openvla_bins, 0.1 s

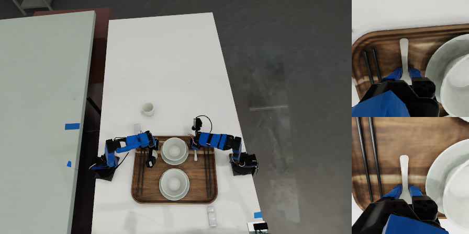R 89 159 921, 0 45 89, -100 0 0, 13. L -101 163 923, 4 45 89, 100 6 -8, 13. Camera 912, -2 -46 -89

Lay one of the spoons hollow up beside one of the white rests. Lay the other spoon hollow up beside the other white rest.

128 126 124 126 132 126 0 127 126 124 126 124 131 0
